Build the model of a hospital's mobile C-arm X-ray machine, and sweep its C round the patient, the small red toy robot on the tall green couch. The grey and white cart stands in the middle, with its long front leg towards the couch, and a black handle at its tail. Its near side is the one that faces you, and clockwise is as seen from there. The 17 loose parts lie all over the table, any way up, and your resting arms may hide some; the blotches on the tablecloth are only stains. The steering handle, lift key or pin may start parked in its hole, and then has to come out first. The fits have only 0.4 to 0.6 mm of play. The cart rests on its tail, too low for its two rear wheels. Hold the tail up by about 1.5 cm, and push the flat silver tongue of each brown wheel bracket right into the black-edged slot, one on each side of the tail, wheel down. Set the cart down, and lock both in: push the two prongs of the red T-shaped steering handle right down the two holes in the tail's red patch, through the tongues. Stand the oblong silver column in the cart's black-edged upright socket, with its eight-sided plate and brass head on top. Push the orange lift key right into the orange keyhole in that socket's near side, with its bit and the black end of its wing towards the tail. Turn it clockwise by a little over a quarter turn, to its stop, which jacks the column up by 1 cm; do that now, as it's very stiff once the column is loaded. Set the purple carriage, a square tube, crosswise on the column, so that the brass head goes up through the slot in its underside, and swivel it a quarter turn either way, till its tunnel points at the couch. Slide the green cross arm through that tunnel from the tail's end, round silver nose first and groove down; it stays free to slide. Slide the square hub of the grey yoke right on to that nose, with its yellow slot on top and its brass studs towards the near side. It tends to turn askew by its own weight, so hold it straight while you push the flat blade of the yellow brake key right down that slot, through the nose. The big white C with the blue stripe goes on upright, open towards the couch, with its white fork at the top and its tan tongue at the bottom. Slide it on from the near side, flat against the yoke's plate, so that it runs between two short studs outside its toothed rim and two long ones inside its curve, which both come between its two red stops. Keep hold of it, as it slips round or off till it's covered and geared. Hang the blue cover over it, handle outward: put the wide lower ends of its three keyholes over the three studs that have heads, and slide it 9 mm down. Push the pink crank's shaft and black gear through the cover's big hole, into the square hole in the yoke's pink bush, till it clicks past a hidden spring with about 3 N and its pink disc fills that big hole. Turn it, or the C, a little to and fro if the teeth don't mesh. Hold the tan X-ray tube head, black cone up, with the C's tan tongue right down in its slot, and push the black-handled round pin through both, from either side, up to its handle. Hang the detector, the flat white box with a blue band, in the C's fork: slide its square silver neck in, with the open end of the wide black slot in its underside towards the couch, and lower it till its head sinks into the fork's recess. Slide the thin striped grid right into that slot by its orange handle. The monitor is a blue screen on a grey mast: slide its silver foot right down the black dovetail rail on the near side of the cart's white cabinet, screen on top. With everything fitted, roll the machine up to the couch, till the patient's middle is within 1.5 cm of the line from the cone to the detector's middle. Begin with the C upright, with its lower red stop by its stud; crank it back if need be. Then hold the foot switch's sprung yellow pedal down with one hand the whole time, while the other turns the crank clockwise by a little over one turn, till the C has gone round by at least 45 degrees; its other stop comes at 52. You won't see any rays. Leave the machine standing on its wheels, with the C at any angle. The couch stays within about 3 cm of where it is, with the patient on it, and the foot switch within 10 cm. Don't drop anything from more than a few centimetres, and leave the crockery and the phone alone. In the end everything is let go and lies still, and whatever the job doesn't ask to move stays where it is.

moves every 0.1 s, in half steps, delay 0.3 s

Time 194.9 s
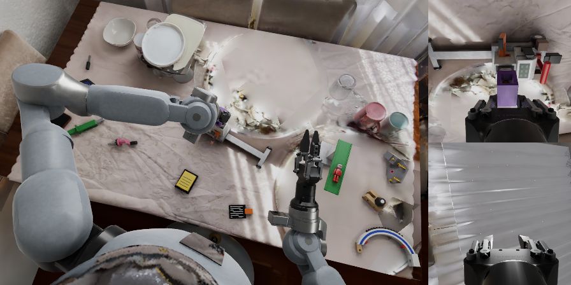C570 R558662319506456590509411456049e586677168 L505719359526587542415499553034e396640332

L500506500
L499504498
hold
hold
hold
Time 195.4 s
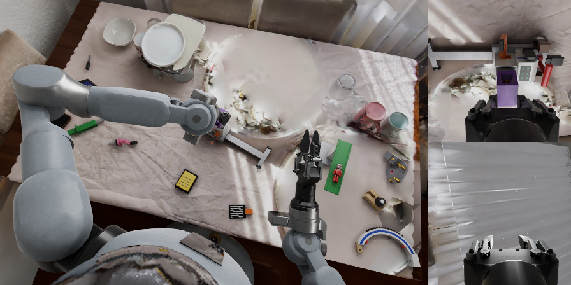C570 R558662319506456590509411456049e586677168 L505720359526587542415500552034e396640331

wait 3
L499502498501506502490
L501502497501510502490
L501502497500518500490
L503502497500524500490
L503502497500526500490
L502500495501528502490
L501502497501528502490
L503502497500530500490
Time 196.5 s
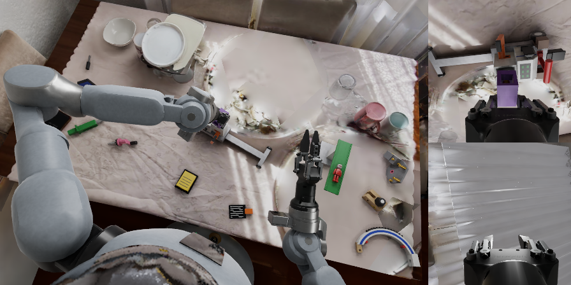C570 R558662319506456590509411456049e586677168 L506720358533587537425500566034e392638330

L501502497500530500490
L501502497500528500490e488470497
L501502497500528500490e492468501
L500502496501528502490
L500502496501528502490
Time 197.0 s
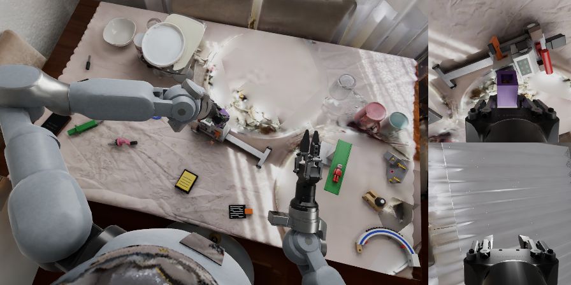C570 R558662319506456590509411456049e586677168 L507720357542586527446500584034e387634328

L501502497498528501490
L499502498498528501490e502470504
L499502498500528500490e505464506
L499502498501528502490
L499502498501528502490
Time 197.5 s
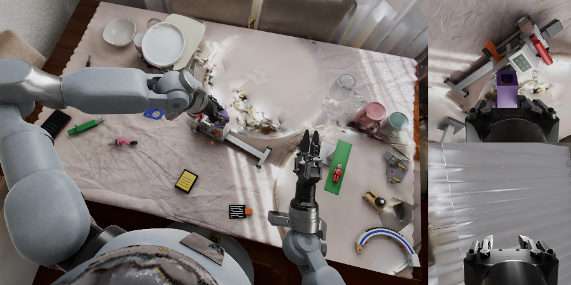C570 R558662319506456590509411456049e586677168 L508720355548587515471500596034e385628328

L499502498500528500490
L499502498500528500490
L499502498501528502490e516472512
L499502498501528502490e519470513
L497502499502528499490
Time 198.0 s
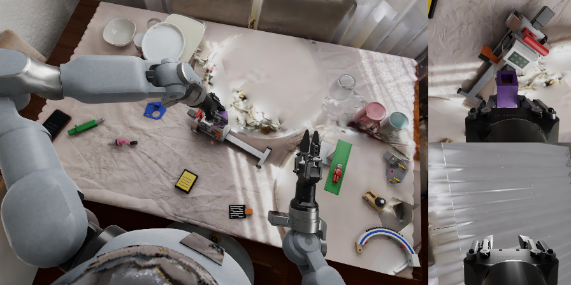C570 R558662319506456590509411456049e586677168 L508720354550586501497500600034e387622329

L497502499500528500490
L497502499501528502490
L499502498501528502490
L497502499500528500490
L497502499500528500490
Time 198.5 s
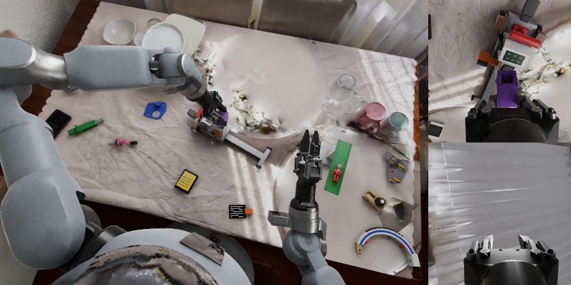C570 R558662319506456590509411456049e586677168 L508720352549587488524499597034e391618332

L497502499500528500490
L498502501503526501490
L498502501501518502490
L499502503500512500490
hold
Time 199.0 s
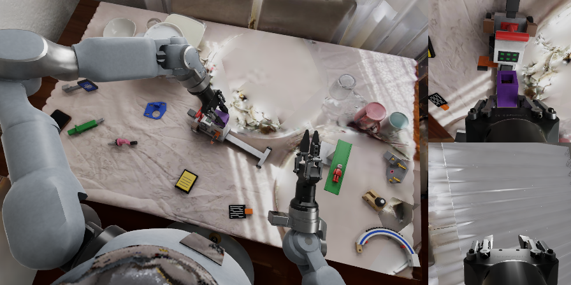C570 R558662319506456590509411456049e586677168 L507720351544587476549499587034e396616335

hold
hold
hold
L501502502501500502516
L501502502501500502516
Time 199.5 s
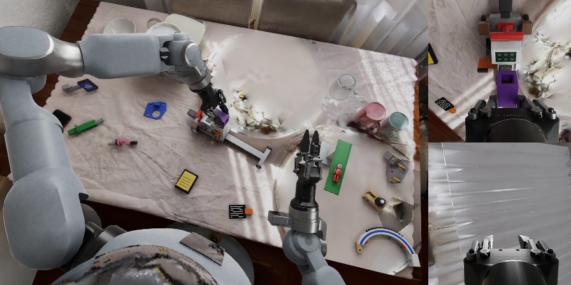C570 R558662319506456590509411456049e586677168 L507720351543586474553500585034e399616336

L501502502502500499514
L500500500500500500505
L498500496
L500500496
hold
R495500502496498500500 L497496497
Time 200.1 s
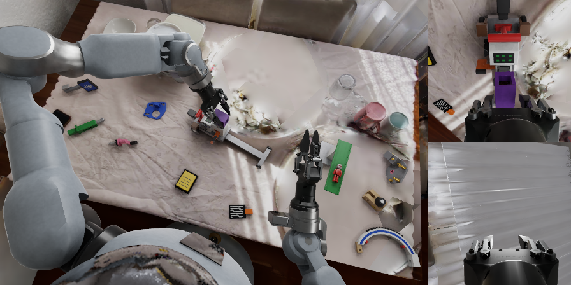C570 R558662319506456590509411456049e586677168 L507720351543587475553499585048e399616336

R491502504494496501500 L495492498
R479506507488492499500 L490478502
R469514514481488497500 L485468505
R455518518477482497500 L483458512498498495500
R446524522474480496500e518486507 L482454514498498490500
R444530523472480497500e514492511 L488460516494496483500
R446532522472480497500 L499466518491494475500
